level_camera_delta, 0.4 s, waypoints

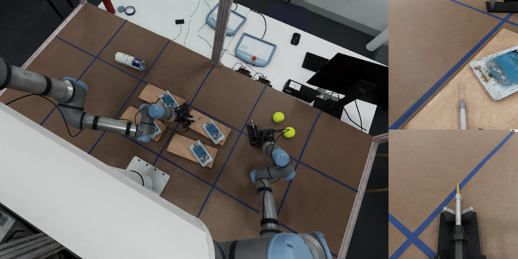R 398 1199 313, -8 80 59, 99 0 13, 49. L -14 1200 423, 63 77 12, 19 0 -98, 31. Camera 1247, 0 96 28, 100 0 0

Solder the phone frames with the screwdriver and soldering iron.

R498515505500500500501 L506509501500500500501
